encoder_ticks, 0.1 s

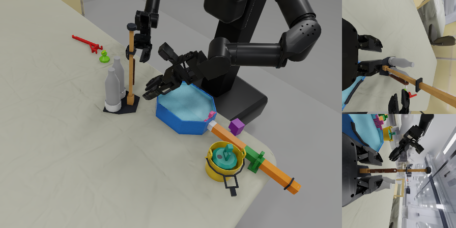R joints 2 -48 45 -101 -30 -24 -2, 411 -82 197, 75 66 -7, 66 -75 0, 36. L joints -60 57 -80 -108 68 33 1, 493 105 181, 45 -54 -71, -76 -64 0, 29. Camera 989 687 865, -52 -46 -72, -75 65 13
2069,1498,2563,894,1705,1770,2022,36,1360,2700,1141,820,2820,2418,2064,29

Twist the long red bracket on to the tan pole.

2080,1485,2559,886,1703,1762,2018,37,1360,2700,1141,820,2820,2418,2064,29
